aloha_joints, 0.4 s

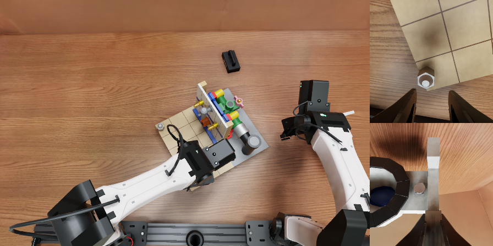R joints -5 80 56 -40 35 -112, 308 -372 164, 30 -61 -73, 95 23 20, 14. L joints -57 93 65 -60 -3 -69, 155 10 95, 5 1 -100, 17 -99 0, 34. Camera 25 33 888, 36 0 -93, 0 -100 0
[-1.003, 1.620, 1.130, -1.055, -0.048, -1.201, 0.37, -0.091, 1.393, 0.977, -0.704, 0.614, -1.960, 0.15]

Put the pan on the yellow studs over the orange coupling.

[-1.003, 1.620, 1.130, -1.055, -0.048, -1.201, 0.37, -0.035, 1.269, 1.091, -0.883, 0.508, -1.728, 0.00]
